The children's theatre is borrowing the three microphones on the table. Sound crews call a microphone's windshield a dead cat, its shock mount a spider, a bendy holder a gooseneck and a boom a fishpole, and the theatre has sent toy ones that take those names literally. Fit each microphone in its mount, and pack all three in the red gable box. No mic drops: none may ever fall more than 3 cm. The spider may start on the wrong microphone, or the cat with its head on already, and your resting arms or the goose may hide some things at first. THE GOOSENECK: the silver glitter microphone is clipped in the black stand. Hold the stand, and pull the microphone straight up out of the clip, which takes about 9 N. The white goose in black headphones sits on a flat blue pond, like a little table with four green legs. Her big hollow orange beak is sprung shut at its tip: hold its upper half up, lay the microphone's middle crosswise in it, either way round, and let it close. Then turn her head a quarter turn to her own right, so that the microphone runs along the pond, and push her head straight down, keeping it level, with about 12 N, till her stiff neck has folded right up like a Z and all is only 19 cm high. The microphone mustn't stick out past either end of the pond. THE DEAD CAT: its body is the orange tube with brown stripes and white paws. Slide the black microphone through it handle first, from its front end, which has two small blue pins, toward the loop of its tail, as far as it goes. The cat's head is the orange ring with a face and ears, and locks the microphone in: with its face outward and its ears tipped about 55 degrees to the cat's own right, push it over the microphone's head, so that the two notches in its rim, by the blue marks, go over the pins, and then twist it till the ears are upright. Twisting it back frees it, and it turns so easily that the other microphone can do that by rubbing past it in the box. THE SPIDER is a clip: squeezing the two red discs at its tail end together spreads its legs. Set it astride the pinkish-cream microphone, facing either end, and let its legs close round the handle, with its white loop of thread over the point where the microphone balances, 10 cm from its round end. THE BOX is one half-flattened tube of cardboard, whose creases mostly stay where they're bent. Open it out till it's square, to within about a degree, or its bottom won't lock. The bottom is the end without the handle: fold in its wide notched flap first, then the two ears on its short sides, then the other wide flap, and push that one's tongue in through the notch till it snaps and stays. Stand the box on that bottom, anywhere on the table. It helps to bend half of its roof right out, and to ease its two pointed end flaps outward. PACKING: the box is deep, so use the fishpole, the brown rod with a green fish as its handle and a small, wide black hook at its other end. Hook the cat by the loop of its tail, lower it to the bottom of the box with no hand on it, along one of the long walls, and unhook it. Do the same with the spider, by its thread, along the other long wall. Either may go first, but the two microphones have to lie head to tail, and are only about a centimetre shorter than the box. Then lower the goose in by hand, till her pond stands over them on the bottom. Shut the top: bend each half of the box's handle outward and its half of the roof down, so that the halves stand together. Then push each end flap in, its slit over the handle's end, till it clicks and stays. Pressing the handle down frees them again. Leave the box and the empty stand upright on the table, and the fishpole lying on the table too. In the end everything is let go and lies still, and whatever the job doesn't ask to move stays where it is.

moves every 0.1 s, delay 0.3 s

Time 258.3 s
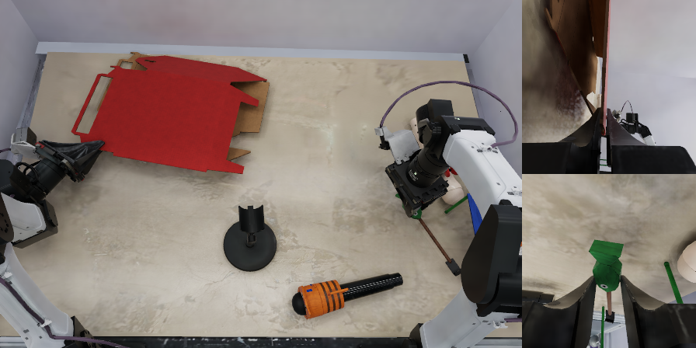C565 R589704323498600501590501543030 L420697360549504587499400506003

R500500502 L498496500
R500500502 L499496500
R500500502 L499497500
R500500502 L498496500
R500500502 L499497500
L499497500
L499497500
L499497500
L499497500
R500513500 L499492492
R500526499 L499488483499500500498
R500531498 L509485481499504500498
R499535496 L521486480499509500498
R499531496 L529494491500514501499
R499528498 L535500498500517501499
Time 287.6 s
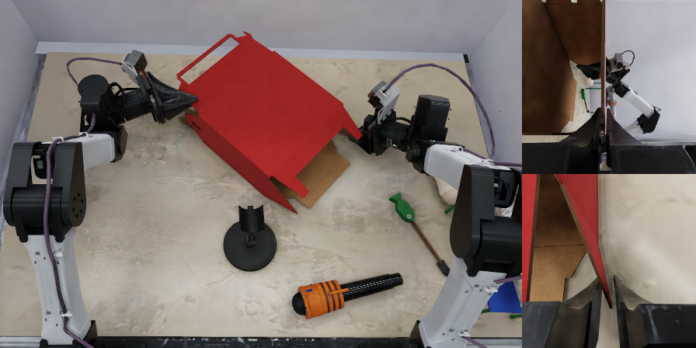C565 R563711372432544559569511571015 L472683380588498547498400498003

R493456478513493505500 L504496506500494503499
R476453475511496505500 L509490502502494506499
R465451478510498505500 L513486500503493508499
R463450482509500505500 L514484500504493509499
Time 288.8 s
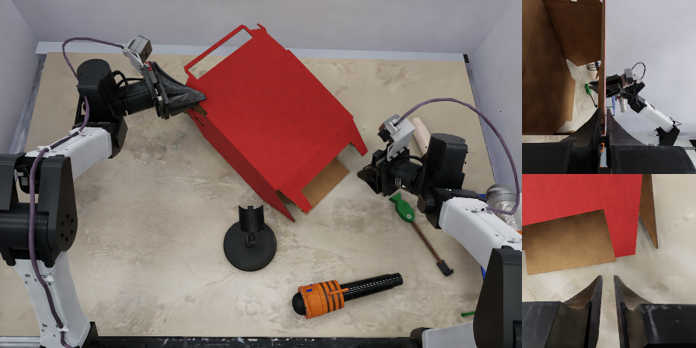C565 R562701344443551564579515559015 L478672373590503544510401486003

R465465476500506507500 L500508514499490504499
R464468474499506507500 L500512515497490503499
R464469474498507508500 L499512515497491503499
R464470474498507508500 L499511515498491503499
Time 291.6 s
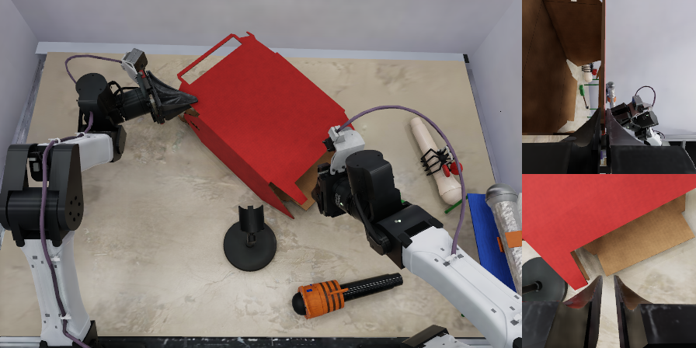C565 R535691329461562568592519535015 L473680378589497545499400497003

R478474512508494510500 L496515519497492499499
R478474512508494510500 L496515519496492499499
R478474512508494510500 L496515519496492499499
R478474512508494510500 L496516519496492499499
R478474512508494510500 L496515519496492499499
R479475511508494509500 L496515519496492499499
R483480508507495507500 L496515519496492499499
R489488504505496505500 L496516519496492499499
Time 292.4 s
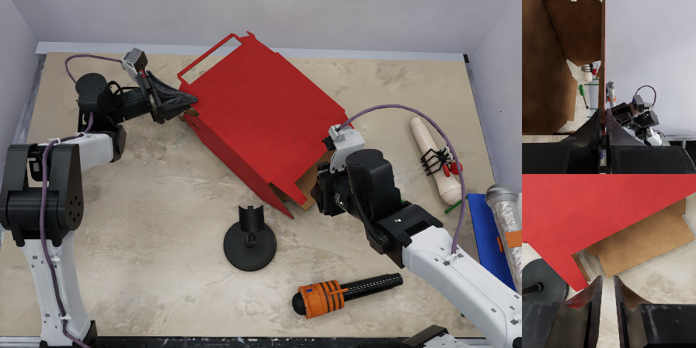C565 R534690330460561568591520536015 L473680378589497545499400497003

R493493502503497503500 L496515519496492499499
R495495502502498503500 L496515517497492500499
R496496502502498502500 L496512516498493500499
R496496502502498502500 L496511516498493500499
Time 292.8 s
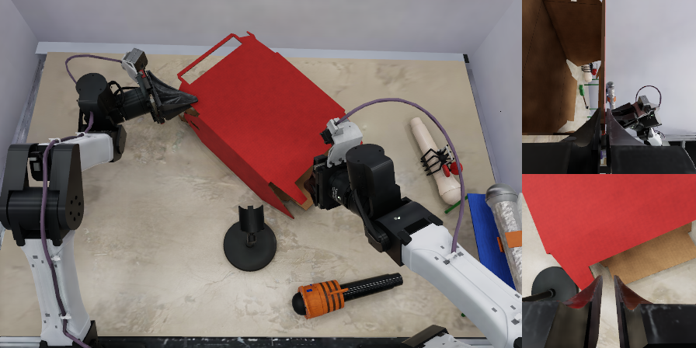C565 R530686332455555570589522540015 L473681378589497545498400497003

R496496502502498502500 L496511516498493500499
R496495502502498502500 L496511516498492500499
R497496502502498502500 L496511516498492500499
R497496502502499502500 L496511516498492500499
R497496502502499502500 L496511516498493500499
R497496502502499502500 L497511515498493500499
R497496502502499502500 L497510514498493500499
R497496502502499502500 L497509513498493500499
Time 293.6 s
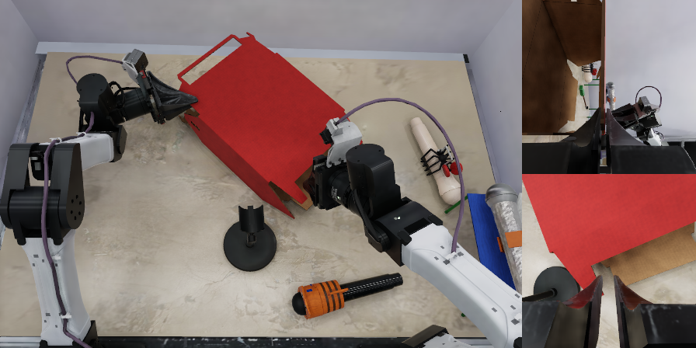C565 R530686332454555569588523540015 L473681378589497545498400498003

R497496502502499502500 L497508513498493500499
R498496502 L497508513498493500499
R498498501 L497508513498493500499
L497508513498493500499
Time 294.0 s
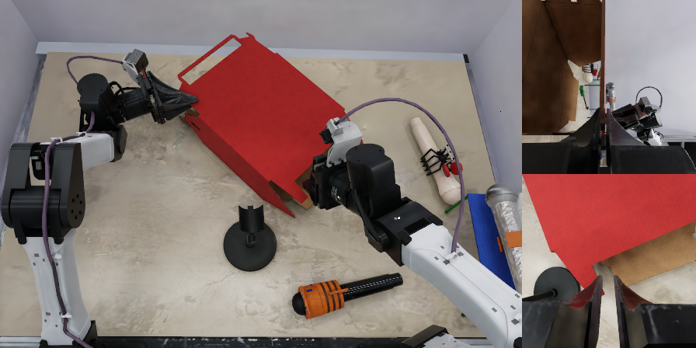C565 R530685332454555570588523541015 L473682379589498545498400498003

L497508513498493500499
L497508512498494500499
L497506510498495500499
L498503507499496500499
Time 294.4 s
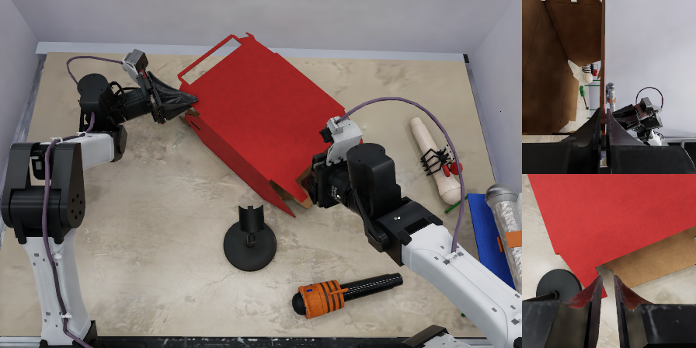C565 R529684332452553570588524541015 L473682379589498545498400498003

L499500505
L499500504
L499500503
L500500502
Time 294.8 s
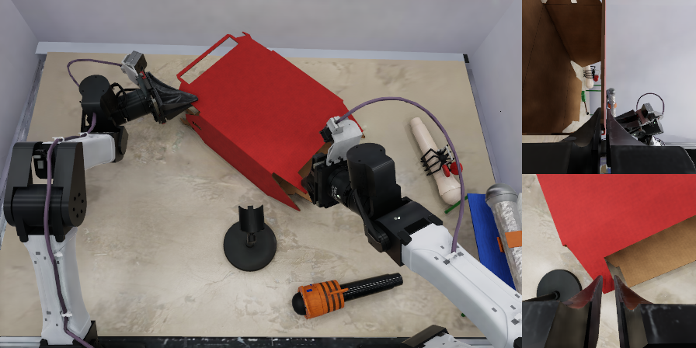C565 R529684332452553570588524542015 L472684381587498549498400500003

L500500502
L499500502
L499500502
L500500502
L500500502
L500500502
L500500502
L499500502
L500500502
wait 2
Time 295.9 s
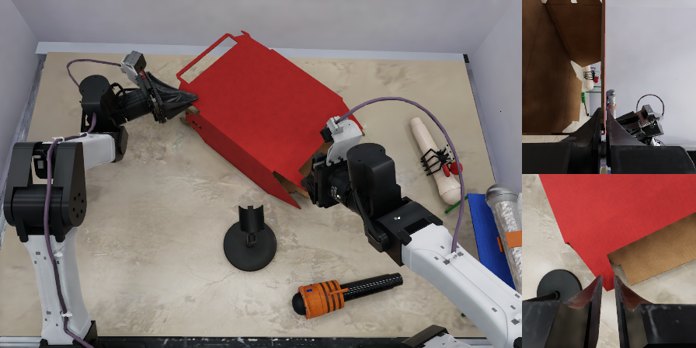C565 R529684332452553570588524542015 L472684382587498550498400500003

hold
hold
hold
hold
hold
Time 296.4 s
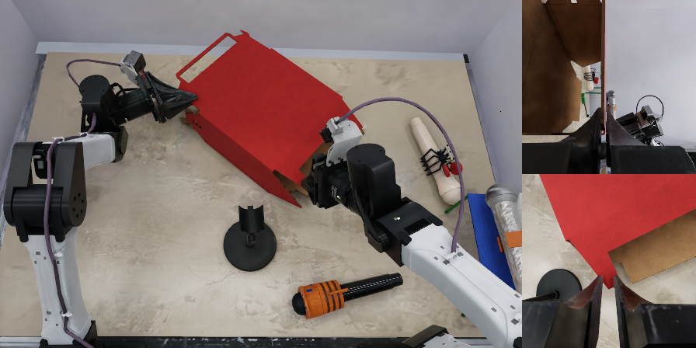C565 R529685332452553570588524542015 L472684382586498550498400500003

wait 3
R493511501500500500486
R485522502500501500486
R481530504500501500492
R481532506
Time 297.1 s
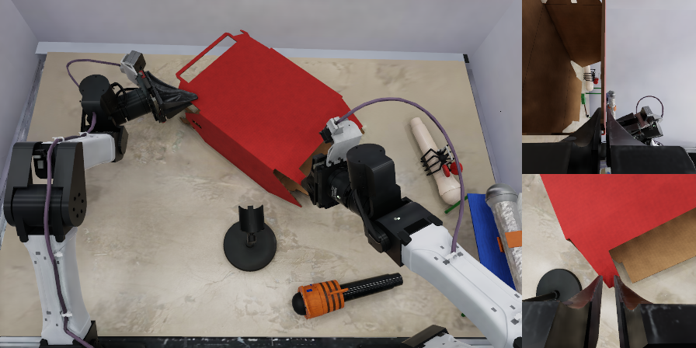C565 R529685332452553570588524542012 L472684382586498550498400500003

R480520515502502501500
R478508523505502503500
R476503527506502503500
R473498530506502503500
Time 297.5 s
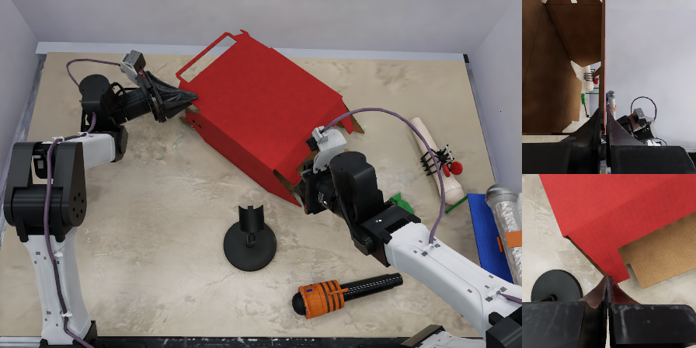C565 R524694332451555568587525543000 L472684382586498550498400500003

R476497523504502502500 L502504496
R481499513 L505504492498504500499
R499501495499499500500 L512505488498507500499
R512501483496497499500 L515505486498508500499
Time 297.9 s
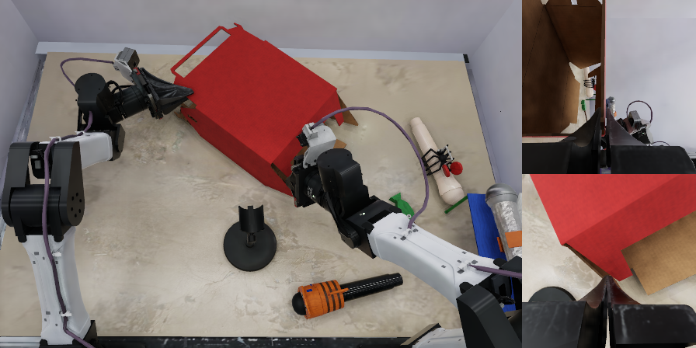C565 R520697339452551571588524541000 L469683385583498556498400498003

R524501474495496498500 L515505487498508500499
R523500477495497497500 L514505487498508500499
R517495475498499498500 L510505488499507500499
R507495474 L506505490499506500499
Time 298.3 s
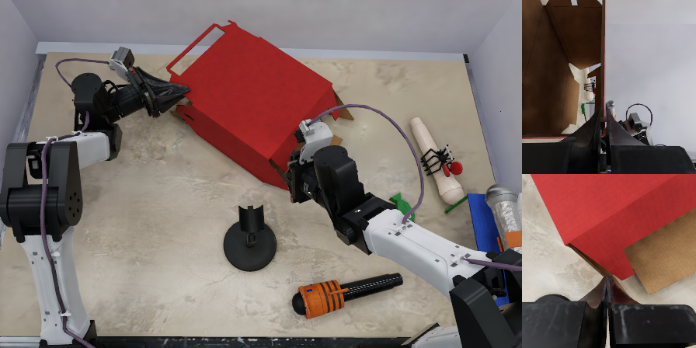C565 R519697338452551571588524542000 L468683386582498557498400498003

R504500468498500498500 L506504490499506500499
R502499475498501498500 L506504490499505500499
R499497481 L506504490499505500499
R499499486500502498500 L506504490499505500499
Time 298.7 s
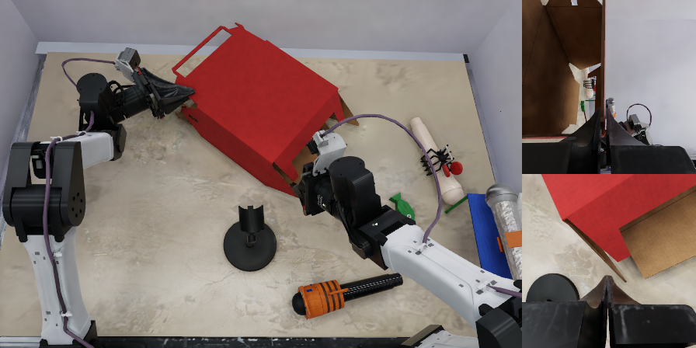C565 R524696331451553570587525542000 L470683385584498555498400499003

R499501485 L505504490499505500499
R499501486 L505504490499505500499
R499499489 L504504491499505500499
R500498490500503499500 L504504491499505500499
